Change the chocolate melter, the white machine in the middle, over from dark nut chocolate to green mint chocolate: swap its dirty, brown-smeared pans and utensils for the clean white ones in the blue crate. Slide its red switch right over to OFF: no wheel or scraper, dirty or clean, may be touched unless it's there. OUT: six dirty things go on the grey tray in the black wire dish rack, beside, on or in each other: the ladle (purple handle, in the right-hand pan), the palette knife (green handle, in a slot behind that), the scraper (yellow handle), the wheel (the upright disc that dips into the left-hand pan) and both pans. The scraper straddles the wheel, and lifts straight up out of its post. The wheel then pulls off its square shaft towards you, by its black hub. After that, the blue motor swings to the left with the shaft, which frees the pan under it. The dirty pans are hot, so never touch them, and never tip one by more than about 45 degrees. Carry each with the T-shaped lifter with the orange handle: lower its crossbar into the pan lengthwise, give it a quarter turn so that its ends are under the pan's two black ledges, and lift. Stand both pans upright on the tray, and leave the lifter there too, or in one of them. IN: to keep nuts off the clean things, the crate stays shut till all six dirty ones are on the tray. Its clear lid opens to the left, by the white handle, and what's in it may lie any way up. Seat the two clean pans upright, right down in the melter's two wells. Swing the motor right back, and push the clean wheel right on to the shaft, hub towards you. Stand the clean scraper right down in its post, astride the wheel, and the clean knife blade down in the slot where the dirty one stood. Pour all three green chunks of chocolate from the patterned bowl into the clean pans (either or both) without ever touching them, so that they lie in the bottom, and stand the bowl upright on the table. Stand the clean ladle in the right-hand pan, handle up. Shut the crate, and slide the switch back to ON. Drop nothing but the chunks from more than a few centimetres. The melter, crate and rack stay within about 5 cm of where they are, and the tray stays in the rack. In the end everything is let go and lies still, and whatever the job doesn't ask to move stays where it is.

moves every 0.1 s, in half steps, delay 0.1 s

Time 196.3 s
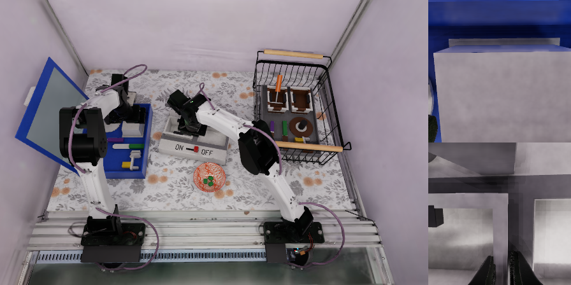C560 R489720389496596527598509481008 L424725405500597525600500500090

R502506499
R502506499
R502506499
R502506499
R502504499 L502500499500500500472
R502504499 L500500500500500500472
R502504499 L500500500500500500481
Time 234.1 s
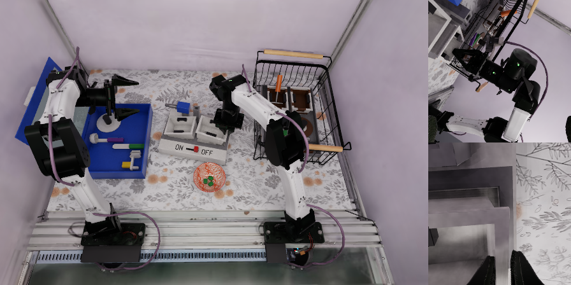C560 R522713383499600493597499476009 L445669390593525526508415553090

R492522506504500502491
R490526507507500502491
R490528507510500503491
R494530499507500502491
R496530498508500501492
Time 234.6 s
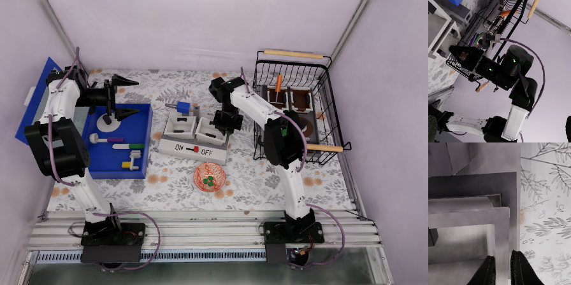C560 R521715384498600494597501476009 L445669390593525526508415553091

R496534495507500500492
R498536494507500500492
R498538494
R498536494
R498532494
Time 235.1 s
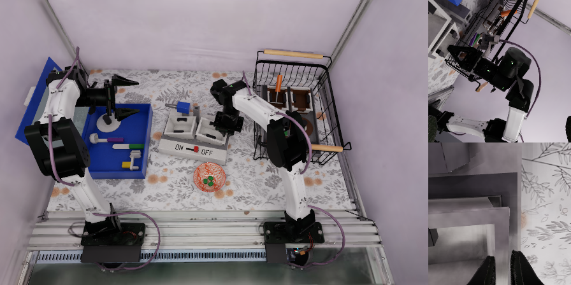C560 R522716383496600498597503476009 L445669390593525526508415553091

R498532494
R498532494
R498532494
R498532494
R498532494
R498532494
R498530494
R498530494
R498530494
R498530494
R498530494
R500514497
R503498498500502497492
R504482499
R504466499
R502452503500502500492
R502448503501500502492
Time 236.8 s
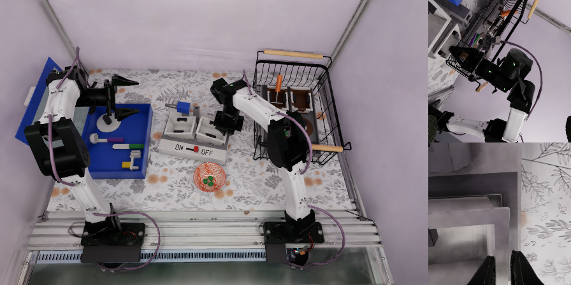C560 R521713384495600499597504476009 L445669390593525526508415553091

R506464498
R507482492
R506494491
R504494495
R500494497
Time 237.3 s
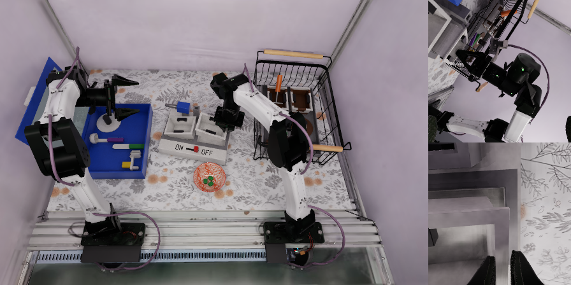C560 R521709384496600498597504476009 L445669390593525526508415553091

R502494499
R500494500
R500494500
R500494500
R500494500
R500494500
R500494500
R500494500
R500494500
R499502498499500498492
R498510497
R496516495496500498492
R495522494495500496492
R496522495495500496492
R499522496495500496492
R498526497495500496492
R498532497492500496492
R498538497491500494492
R496542498491500494492
R497548500494500495492
R496548501498500497492
